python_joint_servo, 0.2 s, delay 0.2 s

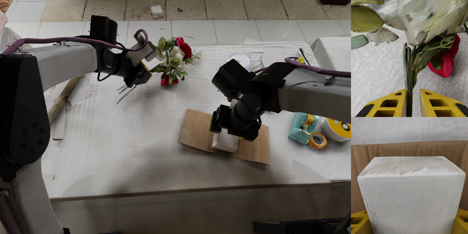R joints 36 108 71 -50 -3 53, 273 -99 29, 2 7 -100, -28 -96 -7, 58. L joints -10 125 87 -20 33 41, 488 131 39, 33 -61 -72, -88 -48 1, 12. Camera 71 76 556, 44 -5 -90, -6 -100 3
right.servo_j([0.629, 1.880, 1.242, -0.879, -0.049, 0.917])
right.gripper.move(0.058)
left.servo_j([-0.180, 2.190, 1.515, -0.351, 0.570, 0.722])
left.gripper.move(0.012)

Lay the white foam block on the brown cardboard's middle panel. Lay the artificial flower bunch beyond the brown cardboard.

right.servo_j([0.630, 1.873, 1.218, -0.857, -0.040, 0.922])
right.gripper.move(0.048)
left.servo_j([-0.180, 2.193, 1.510, -0.330, 0.573, 0.714])
left.gripper.move(0.000)
